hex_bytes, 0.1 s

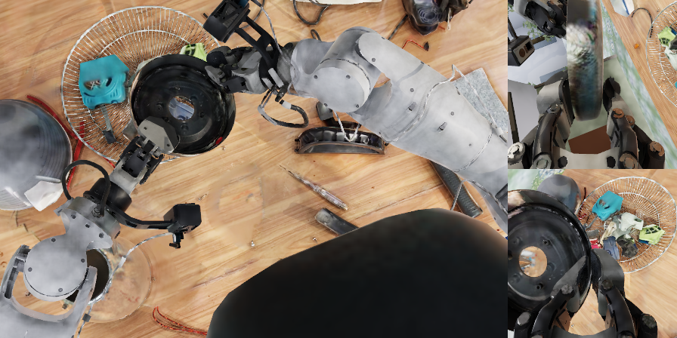R -68 827 351, -81 54 23, 46 35 82, 3. L -139 804 239, 50 26 83, -35 93 -8, 28. Camera 1110, 0 97 22, 100 0 0

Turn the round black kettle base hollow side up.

80A7E680180E8057FDFFF800800800800800800FFF
